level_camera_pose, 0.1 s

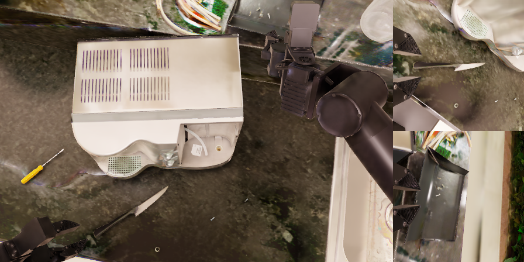R 186 843 479, 3 66 75, 100 1 -5, 23. L -279 1025 62, 47 83 28, 52 -1 -85, 34. Camera 1138, 0 96 30, 100 0 0
R547711370503566575600501495023 L430756265547583528552499415034

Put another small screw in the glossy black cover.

R545714354503571571600503492023
